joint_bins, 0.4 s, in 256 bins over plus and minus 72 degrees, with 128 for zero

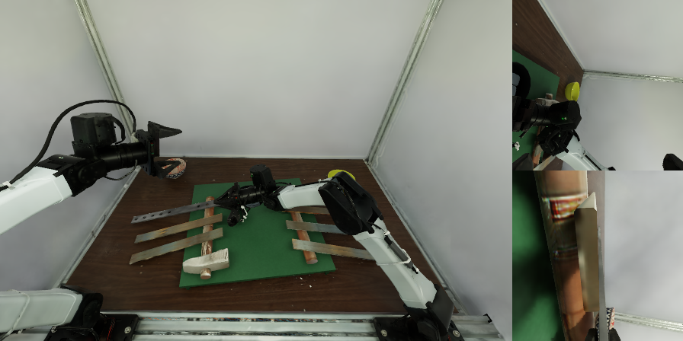R joints 45 147 105 23 -48 -104, 366 139 80, -8 97 -24, -1 24 97, 5. L joints -14 66 58 -9 30 -81, 341 226 327, 68 -69 -25, 18 -18 97, 88. Camera -167 7 665, 77 0 -63, 1 -100 1

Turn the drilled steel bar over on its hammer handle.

128 128 128 128 128 128 0 128 128 128 128 128 128 255
